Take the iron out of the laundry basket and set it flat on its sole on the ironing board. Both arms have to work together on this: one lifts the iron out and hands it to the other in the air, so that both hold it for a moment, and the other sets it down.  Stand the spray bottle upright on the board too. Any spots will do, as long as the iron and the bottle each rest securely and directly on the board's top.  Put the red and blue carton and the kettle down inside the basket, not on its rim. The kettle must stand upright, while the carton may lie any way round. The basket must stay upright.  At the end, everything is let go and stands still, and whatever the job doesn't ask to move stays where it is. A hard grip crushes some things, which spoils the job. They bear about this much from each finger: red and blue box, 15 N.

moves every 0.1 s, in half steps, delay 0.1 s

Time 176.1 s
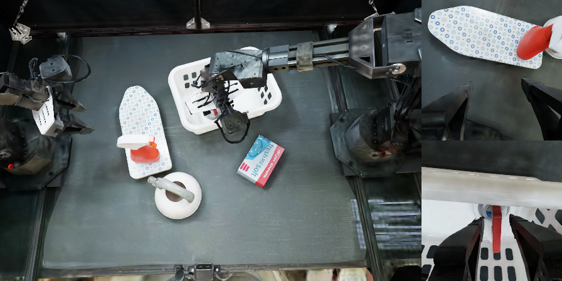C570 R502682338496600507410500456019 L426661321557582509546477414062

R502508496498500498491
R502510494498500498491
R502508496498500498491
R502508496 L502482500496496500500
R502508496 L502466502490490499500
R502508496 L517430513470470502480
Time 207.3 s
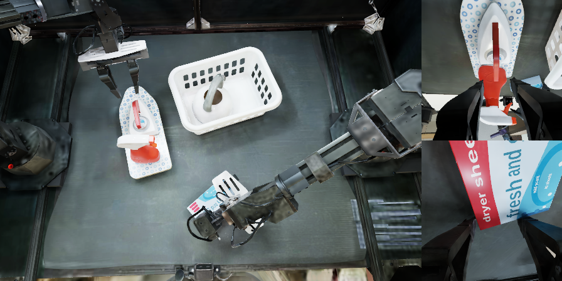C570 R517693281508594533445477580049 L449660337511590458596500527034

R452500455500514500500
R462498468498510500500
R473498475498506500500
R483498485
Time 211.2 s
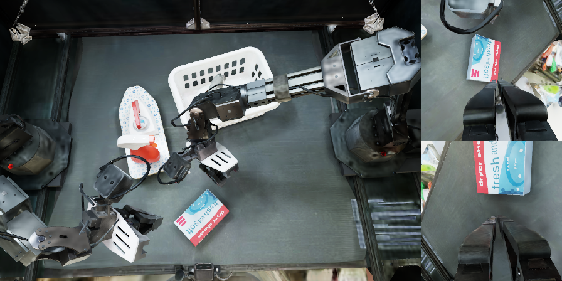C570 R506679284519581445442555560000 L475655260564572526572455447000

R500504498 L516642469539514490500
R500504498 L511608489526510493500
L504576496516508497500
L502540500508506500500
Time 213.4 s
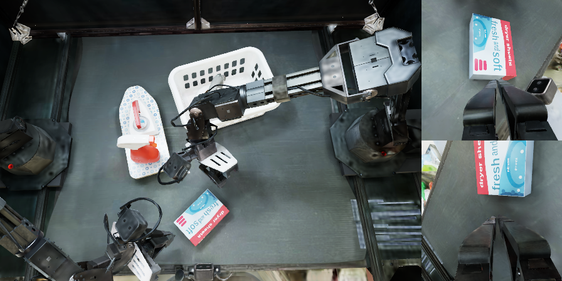C570 R506680284520580444442556559000 L478681254570562535565463434000

R495538490 L508538506
R493550488 L508548508
R493550486 L509550513
R495544486 L511546513
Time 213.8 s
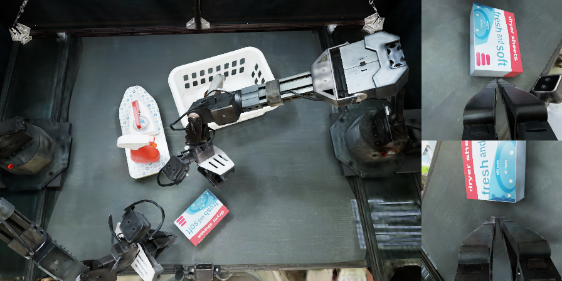C570 R505688283519580444443556560000 L479688254571562534565463434000

R495532482 L511532517
R495522480 L513522517
R489508473 L517510521
R482500471 L519504527
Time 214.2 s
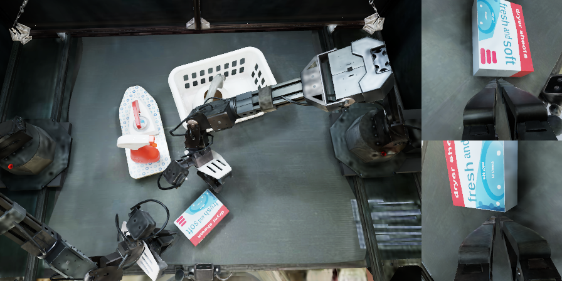C570 R504693282520580444443557560000 L481692256571562534565463433000

R480492471 L519500527
R482490471 L517500527
R487490477 L513498521
R489492477 L513498523
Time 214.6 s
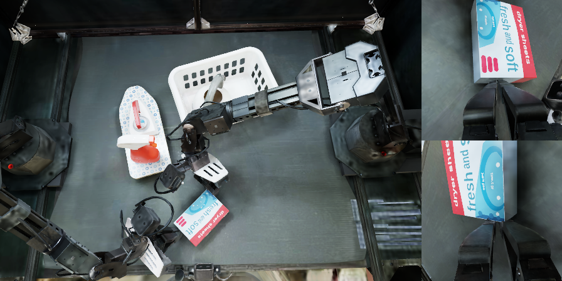C570 R502693281520580444443557560000 L482693257571562533564463433000

R493492478 L511498525500494500500
R491490477 L511498527500494500500
R493490478 L511496525502494500500
R493490478 L511496525502494500500
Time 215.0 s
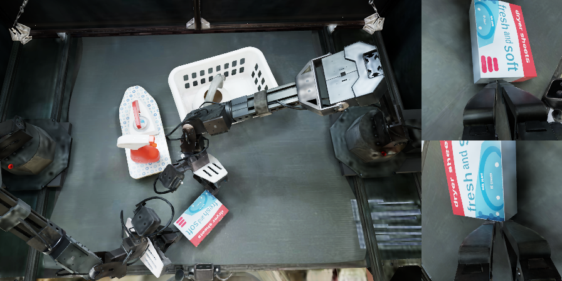C570 R502693281520580444443557560000 L482693257571563532564463432000

R493490478 L511496525500494500500
R493492478 L511496525500494500500
R493490476 L511496525502494498500
R495490478 L511496527502492498500
R495492478 L511496525502494500500
R493490478 L511496527502494500500
R493492478 L511496525500492500500
R493488478 L511492525502494500500
R493484476 L511488527502494500500
R495468474507500512500 L511472523510500505500
R498454470515502519500 L513456523517506511500
R502438462530506534500 L515436517533518520500
R506428456542510544500 L519424511543528528500
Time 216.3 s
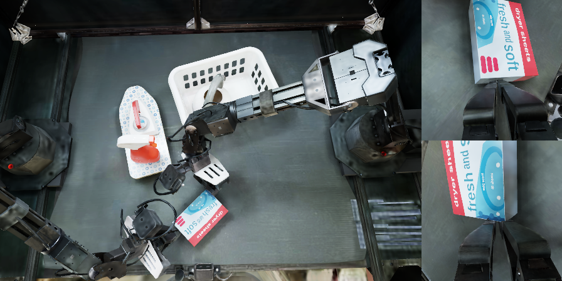C570 R502689280513586451442546567000 L481690257568565535559479422000

R507434452549510551500 L520426509548532533500
R507444454551510551500 L522432509548534531500
R504454458549508549500 L520442509545530528500
R502460462546506547500 L522448509541528524500
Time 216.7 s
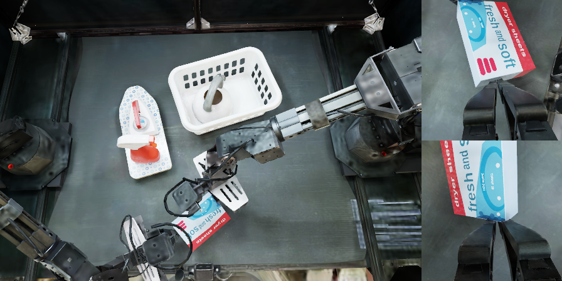C570 R505682276487598483443507582000 L480683256562568540536520409000

R498462468544506542500 L522454509539526524500
R494464468544504540500 L522460509541526524500
R494462468548504541500 L520468507545530526500
R496462464552506541500 L522470507547532527500
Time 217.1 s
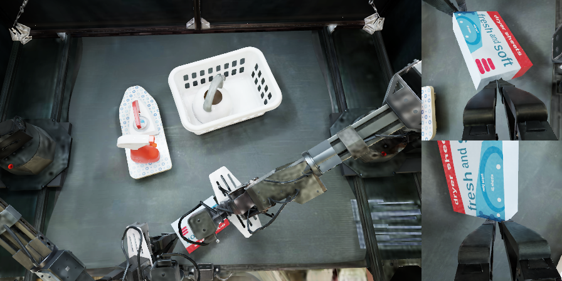C570 R506678273468594513452471583000 L480678254558568545510549414000

R496466462558506541500 L522472507550534531500
R490468461560508541500 L520472501554538533500
R488470459562508541500 L518476499554538533500
R488472459564508540500 L520478501554538531500
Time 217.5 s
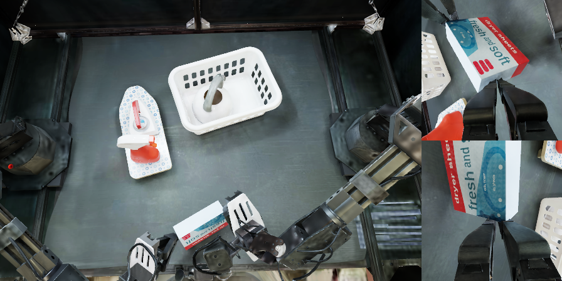C570 R508676270455578545464439571000 L481676254556565552479572434000

R488478457566510538500 L520484501554538531500
R490486459564512538500 L522490501556536531500
R488500467543506528500 L522504503537522518500
R485512475521500521500 L524514505516510505500
